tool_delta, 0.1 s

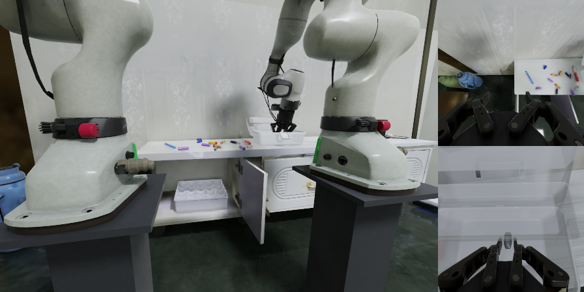R 343 142 973, -3 94 35, 100 0 8, 32. L -380 -223 692, -10 88 47, 98 0 20, 88. Camera 498, 0 19 98, 100 0 0

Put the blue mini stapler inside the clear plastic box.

R499500489500500500499
